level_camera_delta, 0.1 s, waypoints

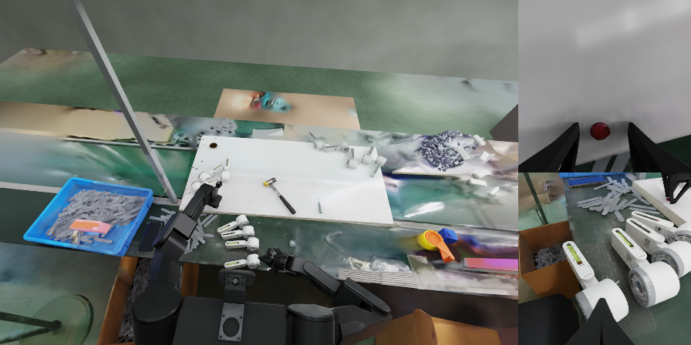R 23 1094 367, -85 42 33, 36 1 93, 0. L -233 1154 682, 4 100 9, 92 0 -40, 42. Camera 1167, 1 78 62, 100 -2 0

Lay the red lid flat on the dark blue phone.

R500500500501500500500 L496504498498500500468
